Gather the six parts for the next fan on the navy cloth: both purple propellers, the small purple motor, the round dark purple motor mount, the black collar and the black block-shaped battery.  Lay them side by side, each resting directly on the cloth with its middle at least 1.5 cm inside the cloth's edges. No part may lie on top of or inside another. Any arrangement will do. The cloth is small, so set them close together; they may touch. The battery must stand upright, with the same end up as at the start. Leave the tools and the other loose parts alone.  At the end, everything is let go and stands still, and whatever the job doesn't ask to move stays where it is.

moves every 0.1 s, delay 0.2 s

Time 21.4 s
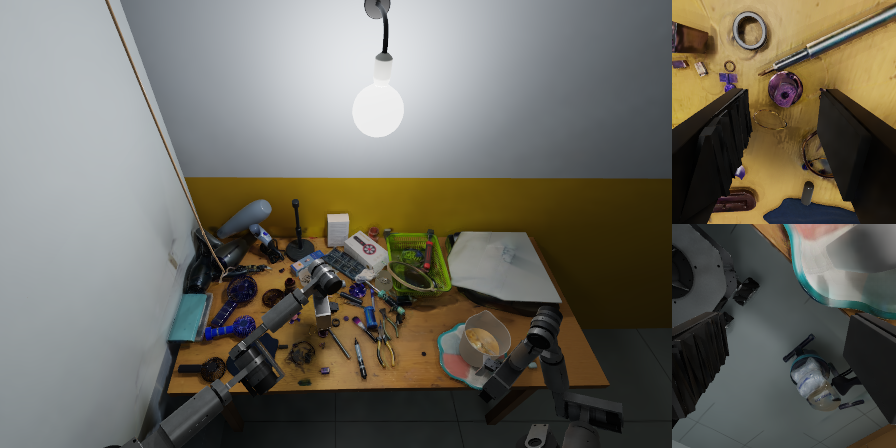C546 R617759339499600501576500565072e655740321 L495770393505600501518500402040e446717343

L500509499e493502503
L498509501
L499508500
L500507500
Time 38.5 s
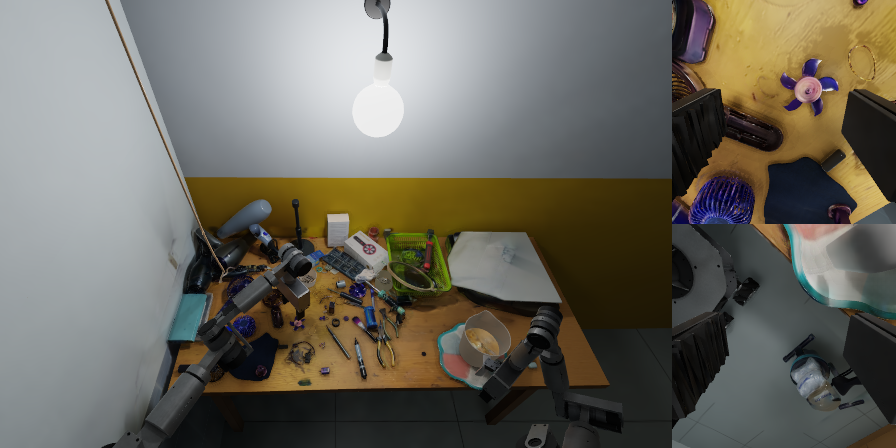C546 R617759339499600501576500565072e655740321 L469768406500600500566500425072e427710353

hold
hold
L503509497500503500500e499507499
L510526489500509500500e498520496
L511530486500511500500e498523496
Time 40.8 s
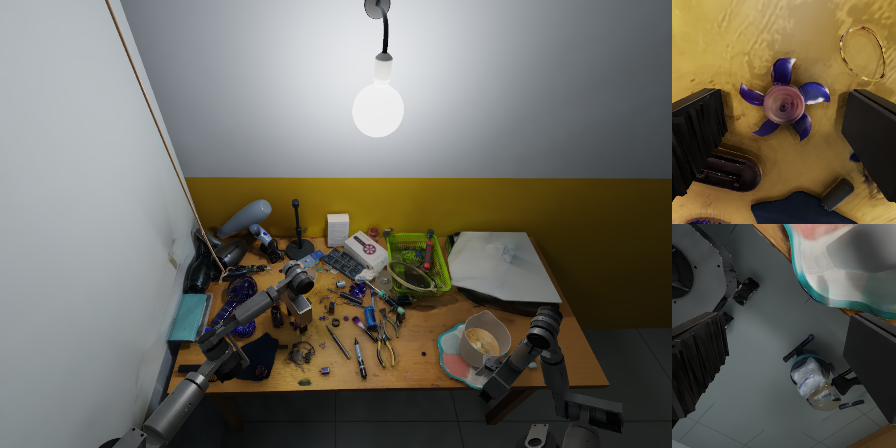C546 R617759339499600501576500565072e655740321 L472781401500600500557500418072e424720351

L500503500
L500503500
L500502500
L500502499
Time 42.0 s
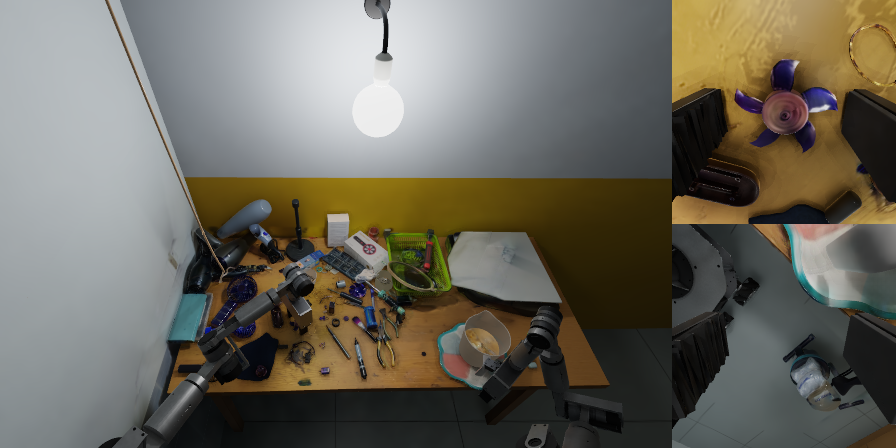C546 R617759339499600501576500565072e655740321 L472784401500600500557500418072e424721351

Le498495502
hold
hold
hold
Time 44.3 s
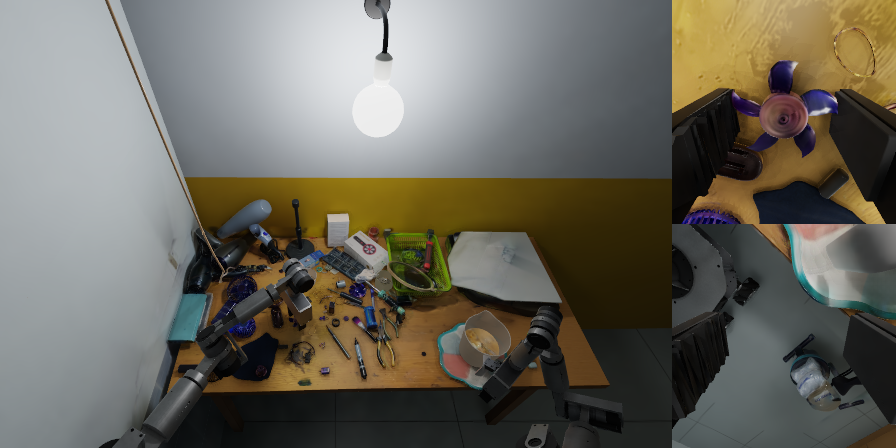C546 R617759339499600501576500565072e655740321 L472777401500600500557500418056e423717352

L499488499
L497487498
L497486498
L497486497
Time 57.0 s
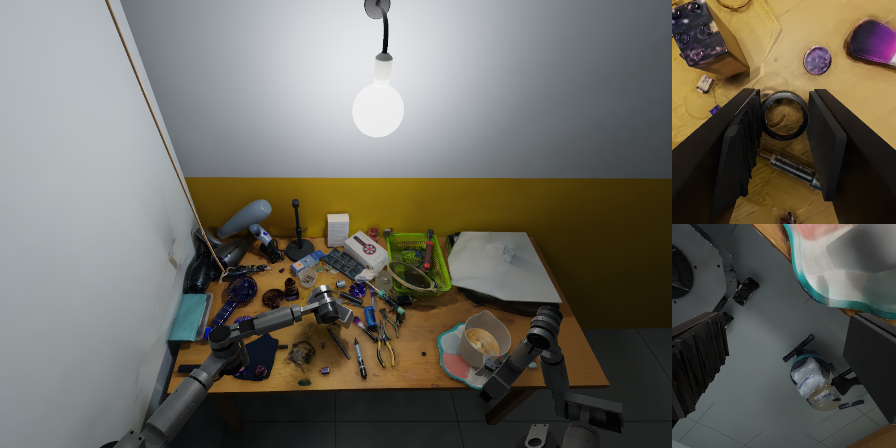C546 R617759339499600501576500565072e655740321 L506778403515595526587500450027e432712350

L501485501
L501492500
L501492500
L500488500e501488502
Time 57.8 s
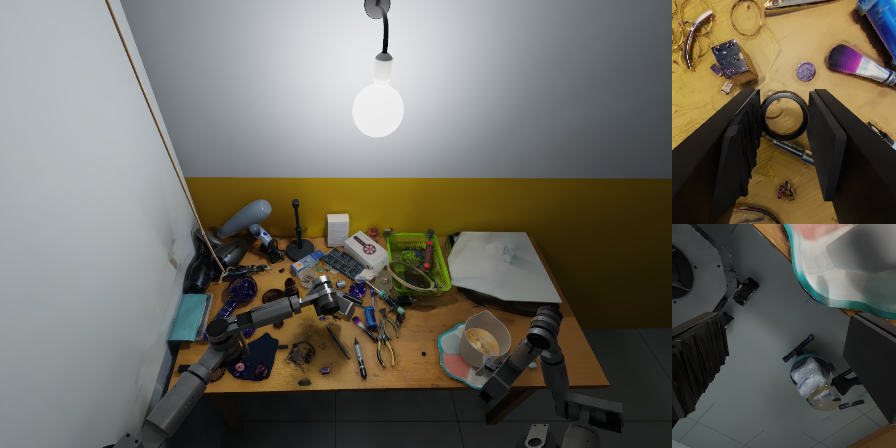C546 R617759339499600501576500565072e655740321 L506768403515595526587500450027e432705351

L499491499
L498488499
L498486499
L497486499
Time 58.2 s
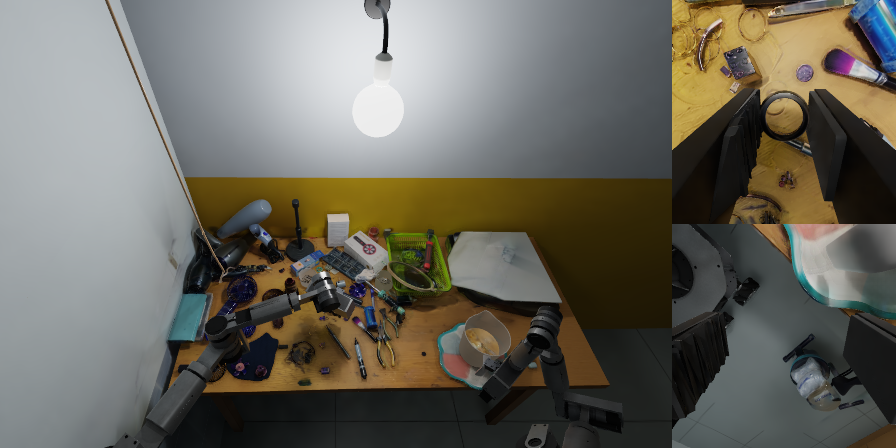C546 R617759339499600501576500565072e655740321 L506763403515595526587500450027e432703352

L497486499
L498486499
L499490499
L499495500
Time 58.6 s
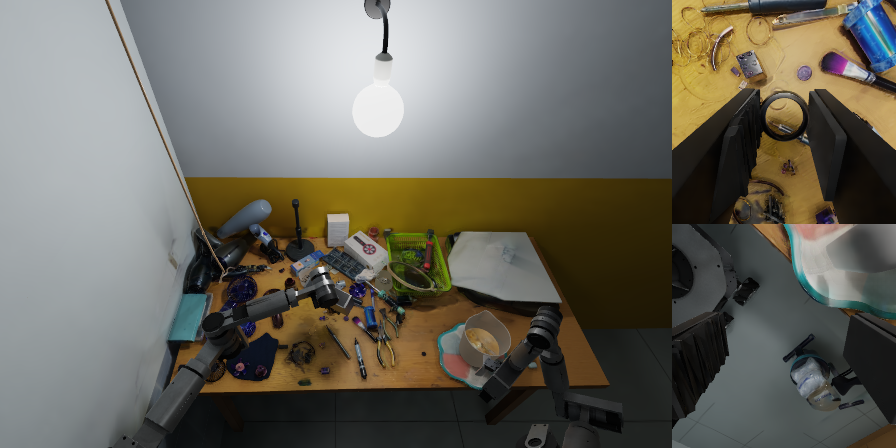C546 R617759339499600501576500565072e655740321 L505757402515595526587500450027e431700352

hold
hold
hold
hold
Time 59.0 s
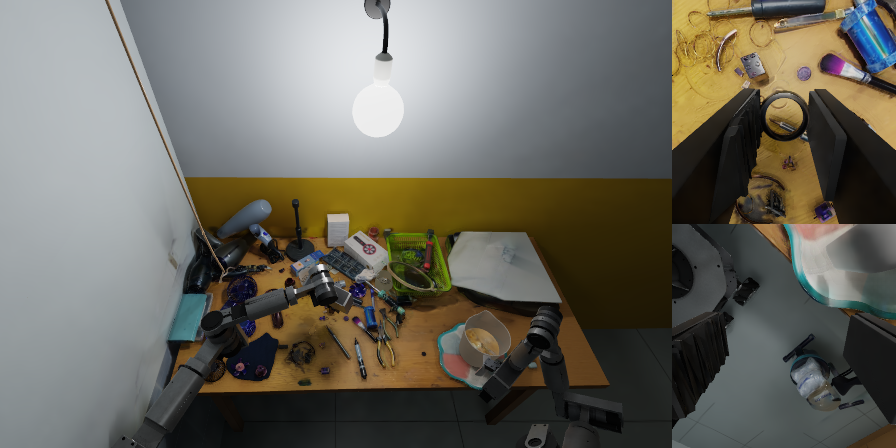C546 R617759339499600501576500565072e655740321 L504756402515595526587500450027e430700352

L499503497499501501490e501502500
L495511489498503502490e497510501
L490519481497505503504e490520502
L484527473495507503500e485530502
L479529468495507503490e479539500
L473527466496507502490e475545497
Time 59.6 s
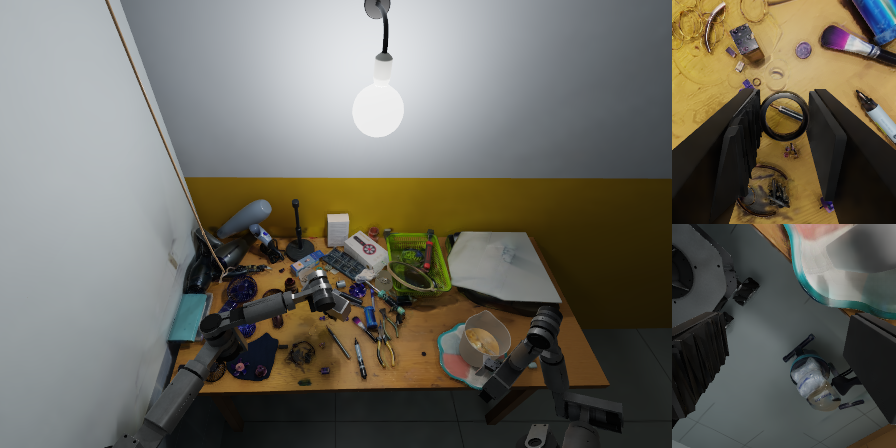C546 R617759339499600501576500565072e655740321 L500763394513597520583501444027e427708352

L468523467497506501504e471549494
L462519472498504499500e469550489
L458514476500501498490e467550484
L453509481502498497490e467547480
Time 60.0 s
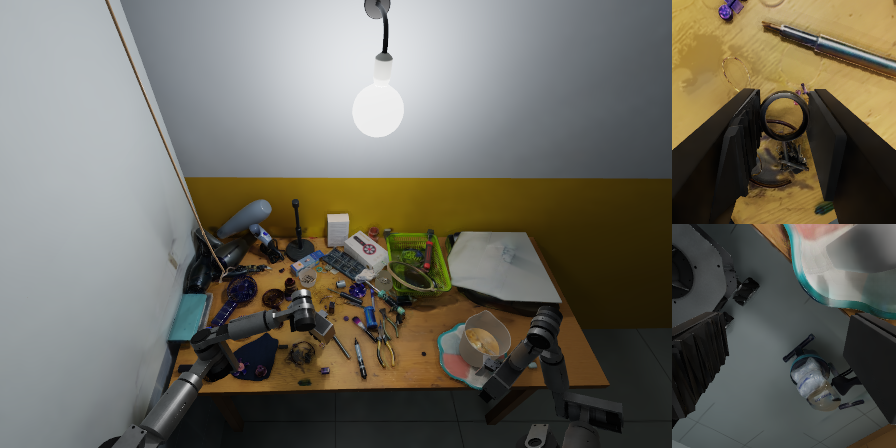C546 R617759339499600501576500565072e655740321 L487772381512598516578500437027e416726350

L450506485502495497504e467543477
L449504487503493497500e470538475
L450502489503492497490e472532475
L456501491502492498490e477525478
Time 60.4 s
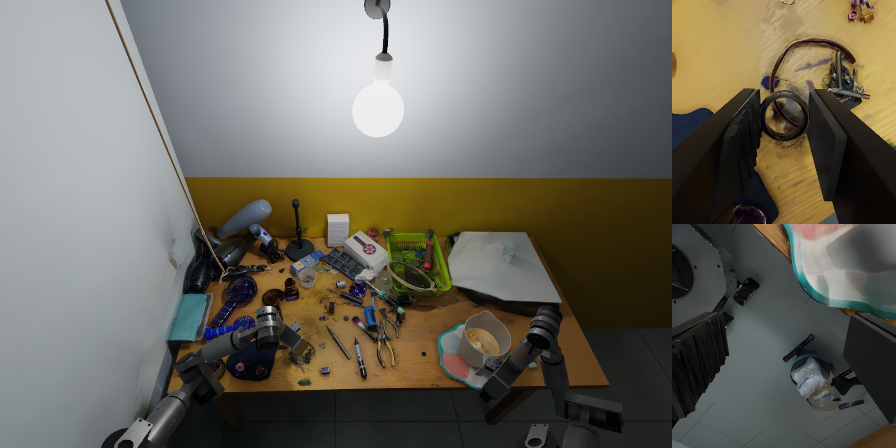C546 R617759339499600501576500565072e655740321 L466774375515597521581500441027e403743342

L466501494502493499504e484518483
L480500496502495499500e490511489
L492500498501498499490e495504495
L498501499
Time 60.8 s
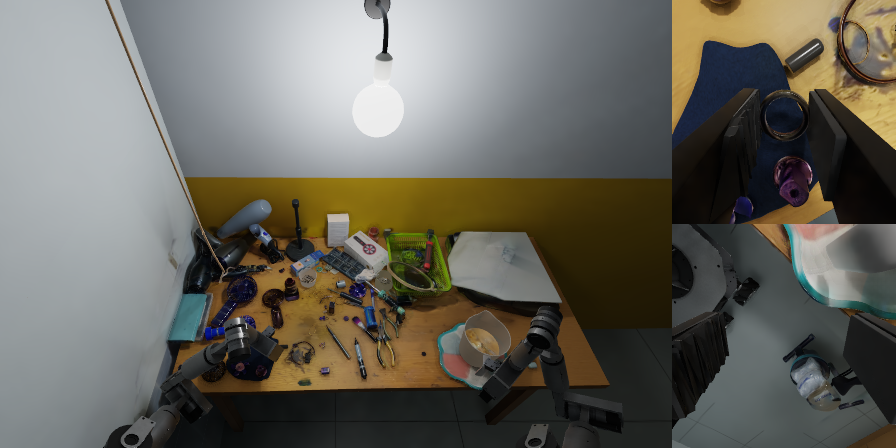C546 R617759339499600501576500565072e655740321 L451774372514596525586500450027e395751335

L499501500499500500504
hold
L500500500500500500490
hold
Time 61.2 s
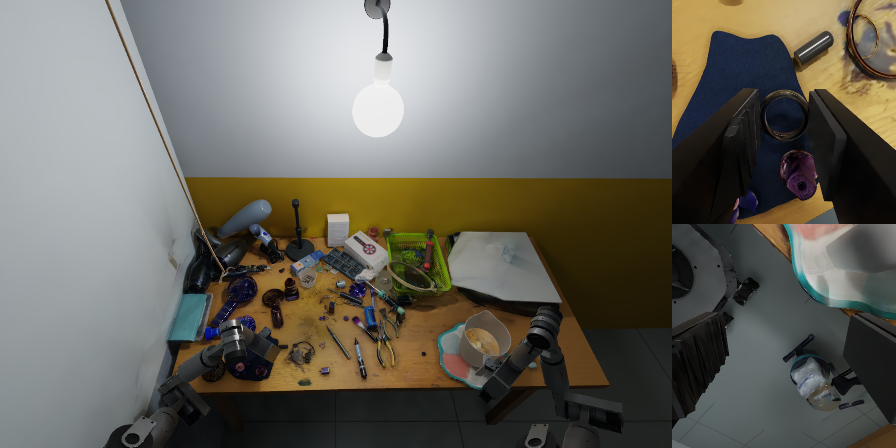C546 R617759339499600501576500565072e655740321 L451774372515596525587500450027e394752334

L500500500500500500504
L499505500
L499509501500500500490
L499511500
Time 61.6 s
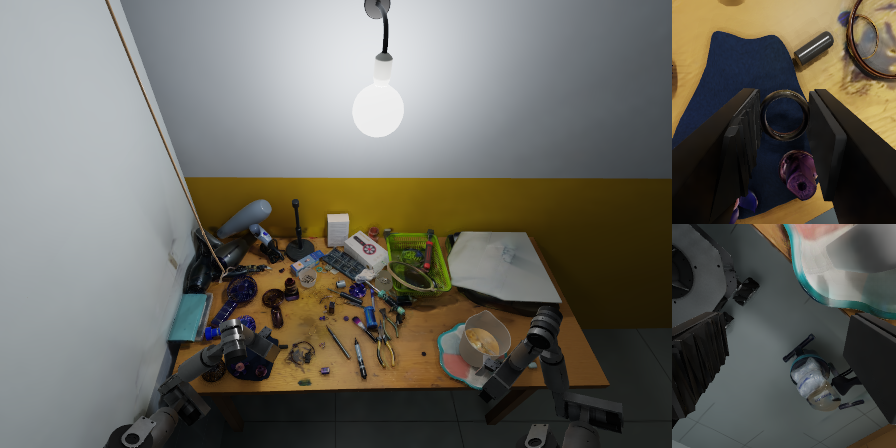C546 R617759339499600501576500565072e655740321 L451775372515596525587500450027e394753333

L499510500500500500504
L499511500
L500511500500500500490
L500508500
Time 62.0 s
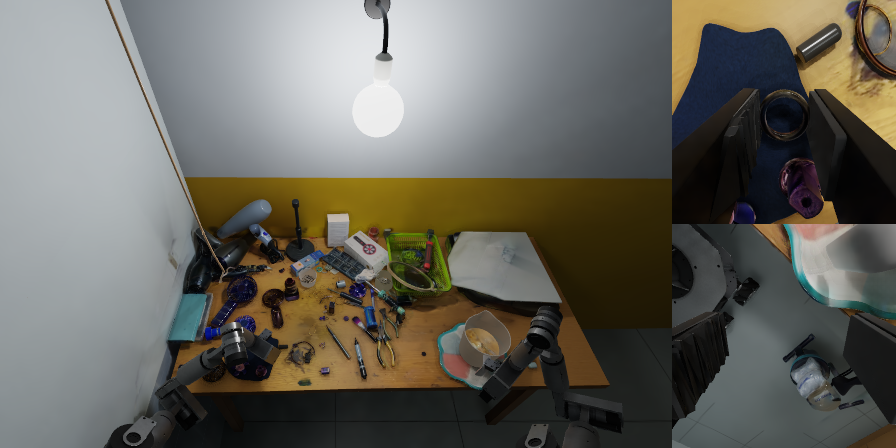C546 R617759339499600501576500565072e655740321 L451779372515595525587499450027e392754331

L499506500500500501504
L500503500500500501514e505504496
L500501499500500500512e505504497
hold
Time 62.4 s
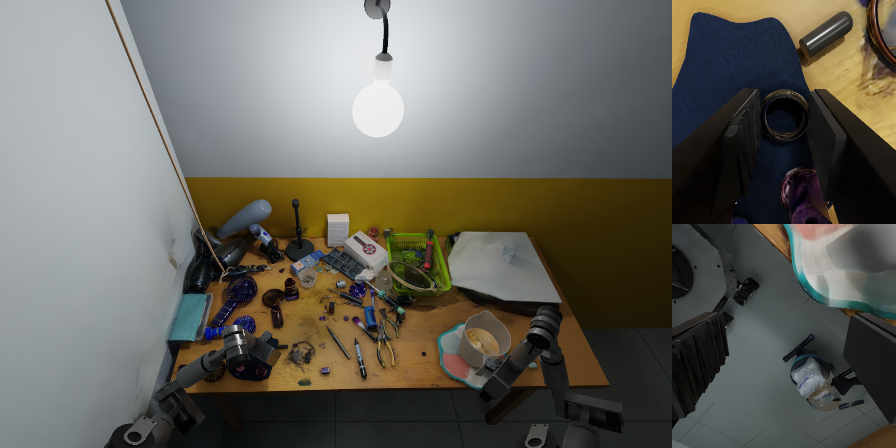C546 R617759339499600501576500565072e655740321 L450781373514596526587501450036e392756330

hold
L500496500
L500492501
L501488501
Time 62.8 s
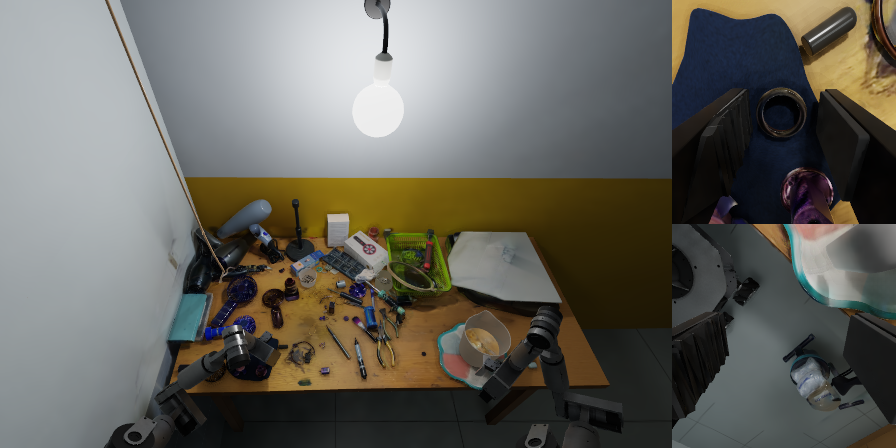C546 R617759339499600501576500565072e655740321 L450781372514596525587500450040e393756330

L501486500
L501488500
L504489500
L507489499
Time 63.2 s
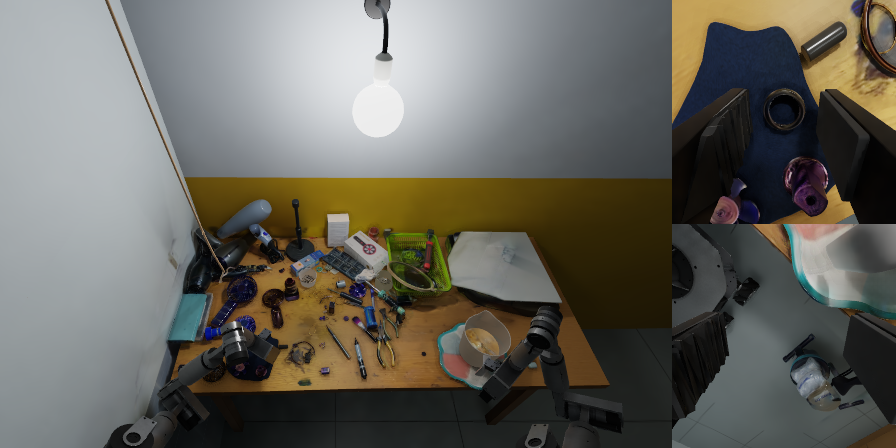C546 R617759339499600501576500565072e655740321 L450776372514596525587501450040e395754332

L506491499e513499503
L503496499e509501500
L502499499
hold
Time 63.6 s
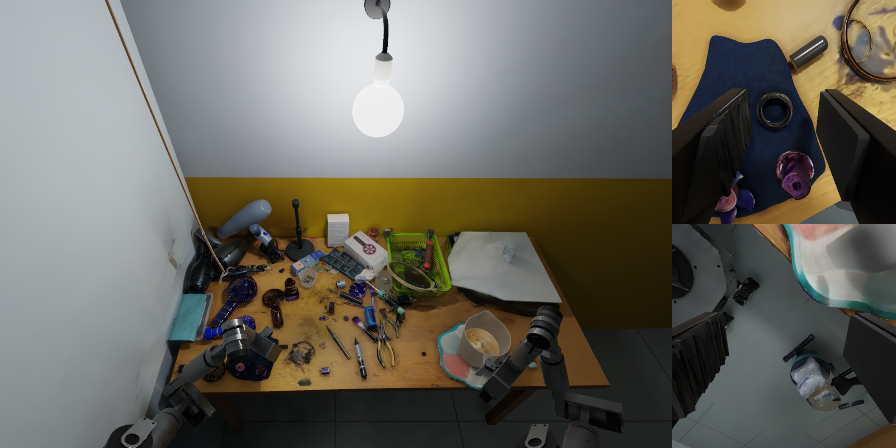C546 R617759339499600501576500565072e655740321 L452773372515596525587500450040e398753334

hold
L508501499499504501500e504497503
L529503495498516503500e514489511
L553504490496529506500e526478520
L566506484494536510500e537466526
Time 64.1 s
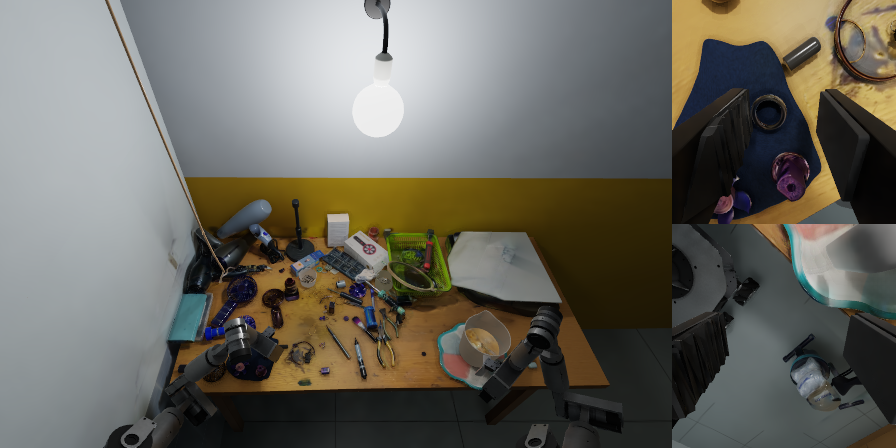C546 R617759339499600501576500565072e655740321 L457774371515596522581501441040e403750336

L568506481494539511500e544457527
L562504481494538511500e545452523
L550501485495532510500e544451517
L539498491497525508500e538454511
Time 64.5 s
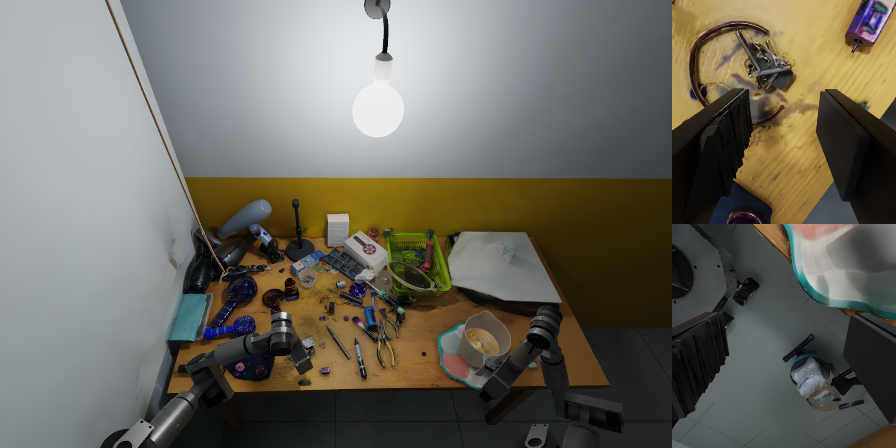C546 R617759339499600501576500565072e655740321 L485777363509600505536502407040e417736345

L527497496498517506500e530463506
L515497500499509504500e519476502
L506498501500503502500e508490500
hold
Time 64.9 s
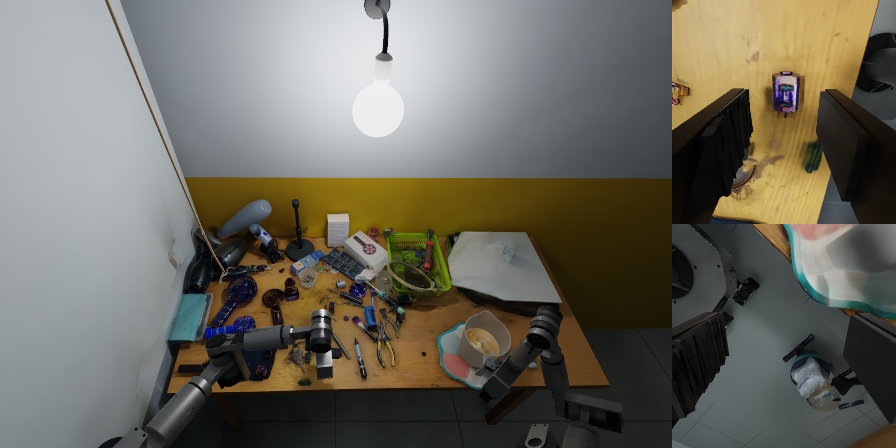C546 R617759339499600501576500565072e655740321 L497777360500600500510500400040e429721349

hold
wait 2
L500504499500500500494
L500506499500500500494
L499507500
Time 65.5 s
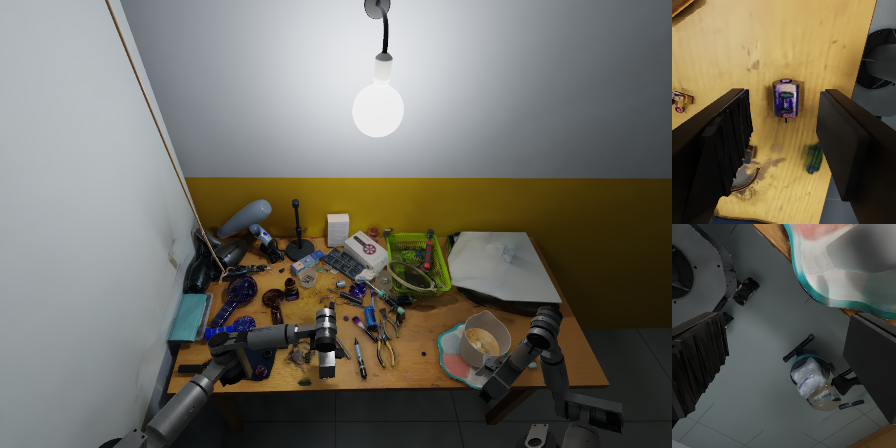C546 R617759339499600501576500565072e655740321 L498777360500600500509500400037e431720349

L499505500
L499504500
L500505500e496496503
L500505499e496495503
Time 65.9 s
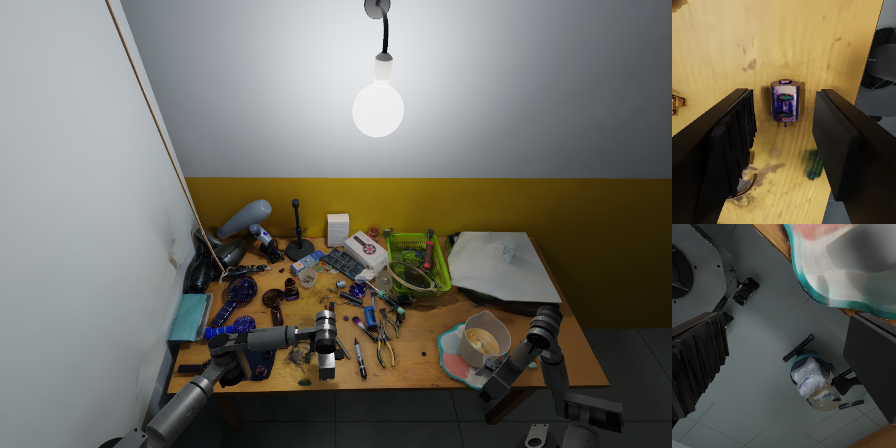C546 R617759339499600501576500565072e655740321 L498779360500600500509500400035e430721348

L499504501
L499504500
L499502500
L500502500
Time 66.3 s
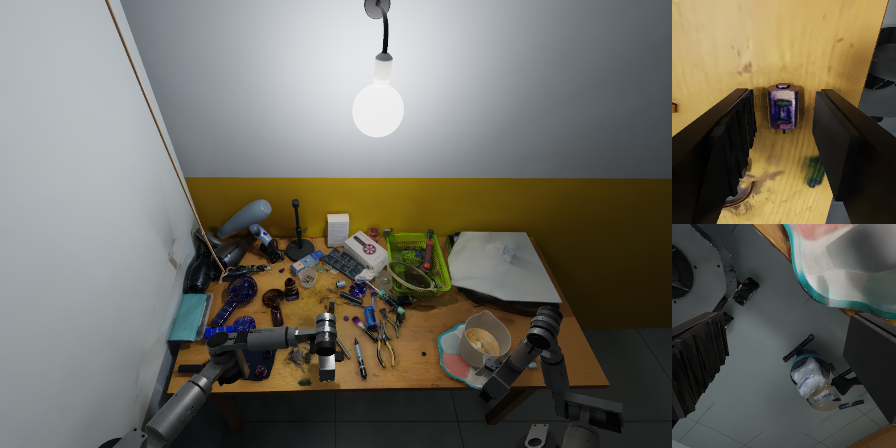C546 R617759339499600501576500565072e655740321 L498781359500600500509500400035e430720349

L500503500
L500503500
L500503500e497496502
L500503500e497495503
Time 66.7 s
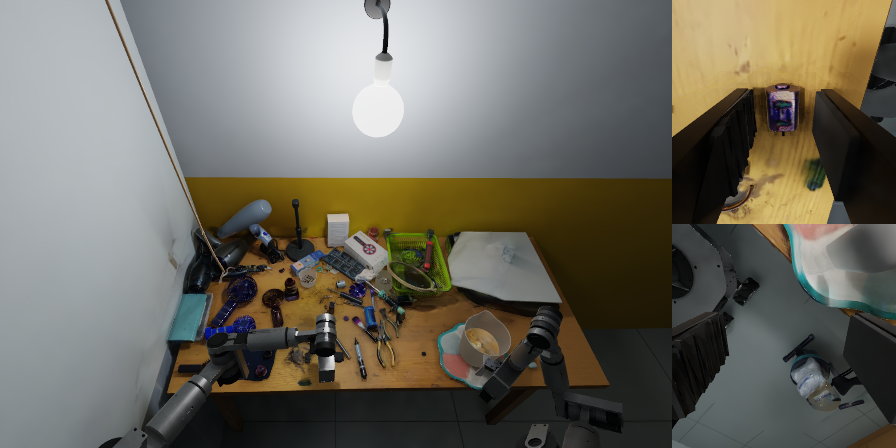C546 R617759339499600501576500565072e655740321 L498782359500600500509500400035e430720349

L499502501
L500502500
L500502500
L500502500
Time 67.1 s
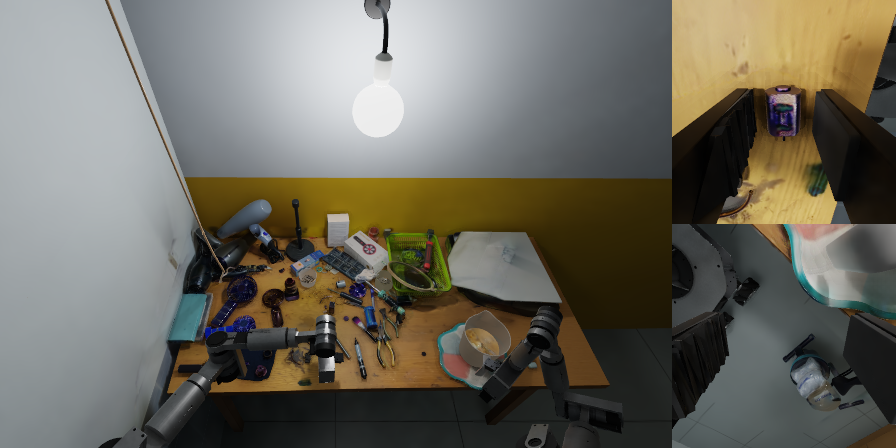C546 R617759339499600501576500565072e655740321 L498783360500600500509500400035e429719349

L500502500
L500503500
L500503500
L499502500e497496502
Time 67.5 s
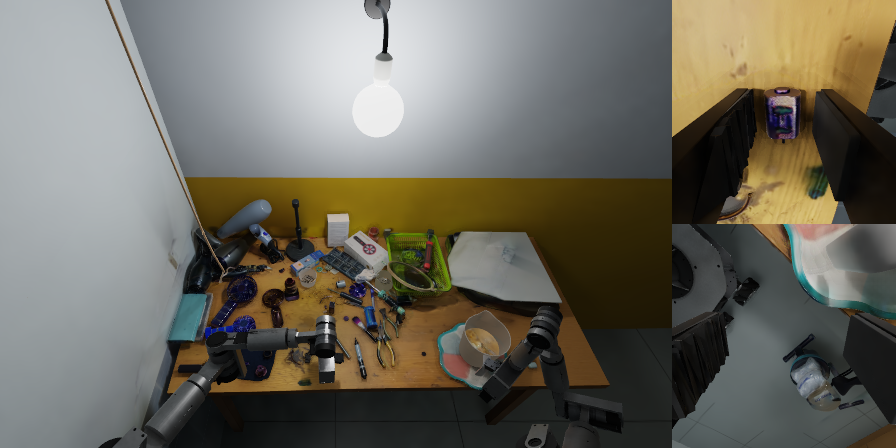C546 R617759339499600501576500565072e655740321 L498784359500600500509500400035e429719349

L499501500e497495502
hold
hold
hold
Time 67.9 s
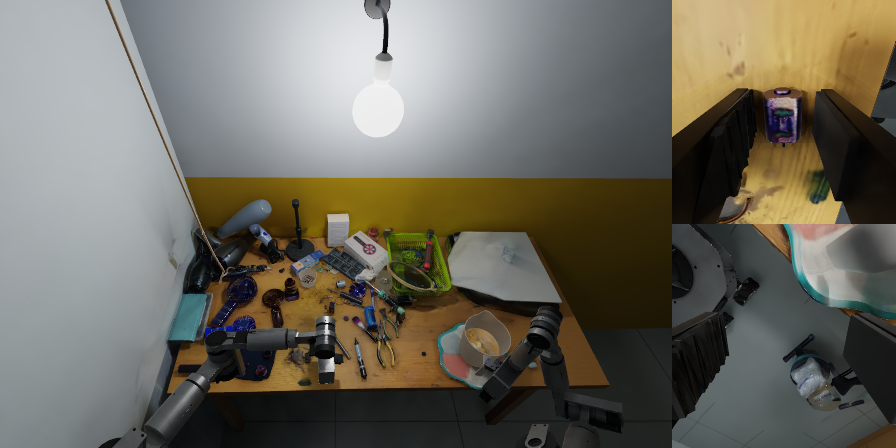C546 R617759339499600501576500565072e655740321 L498785359500600500509500400035e429719349

L500500501500500500477
L500500501500500500477
L500500500500500500492
L500500500500500500493
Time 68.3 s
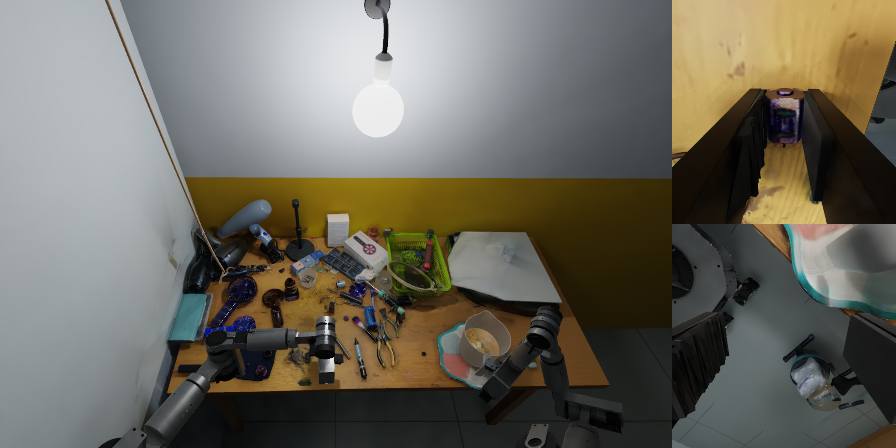C546 R617759339499600501576500565072e655740321 L498785360500600500509500400019e429719350

L500496500500500500493
L500491500500500500493
L501488500
L501486500
L500486501
